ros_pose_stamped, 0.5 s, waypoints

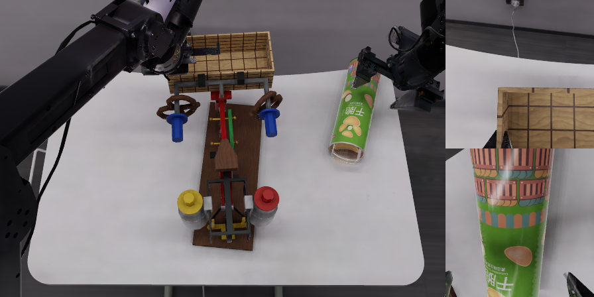R 472 -288 94, 10 32 -94, -29 -90 -34, 86. L 472 92 206, 49 3 -87, 7 -100 1, 3. Camera 2 0 866, 42 0 -91, 0 -100 0
right_pose: {position: {x: 0.4725, y: -0.2879, z: 0.0941}, orientation: {x: -0.973, y: 0.152, z: -0.026, w: 0.170}}
right_gripper: {position: 0.0863}
left_pose: {position: {x: 0.4722, y: 0.0920, z: 0.2062}, orientation: {x: -0.966, y: -0.033, z: -0.255, w: 0.006}}
left_gripper: {position: 0.0030}

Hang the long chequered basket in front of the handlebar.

right_pose: {position: {x: 0.4729, y: -0.2888, z: 0.0941}, orientation: {x: -0.973, y: 0.150, z: -0.028, w: 0.172}}
left_pose: {position: {x: 0.4722, y: 0.0920, z: 0.1962}, orientation: {x: -0.966, y: -0.034, z: -0.256, w: 0.008}}
left_gripper: {position: 0.0000}
